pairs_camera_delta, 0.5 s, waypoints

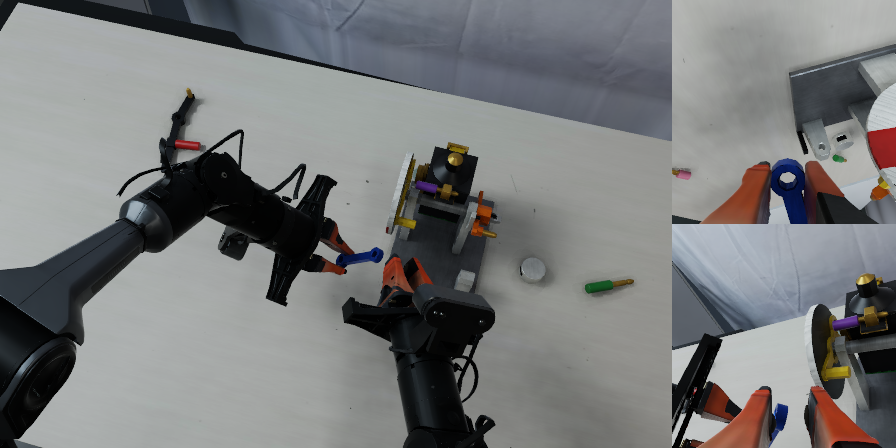R 77 52 732, -11 -75 65, 89 22 41, 20. L 2 44 828, 64 37 68, 38 -91 15, 18. Camera 895, 0 -42 -91

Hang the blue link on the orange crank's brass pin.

R: position x=-24 y=+25 z=+19 rotation rx=-4.0 ry=-6.4 rz=+5.6 grip=+1 | L: position x=+6 y=-2 z=-8 rotation rx=-0.5 ry=+1.2 rz=-1.5 grip=-18
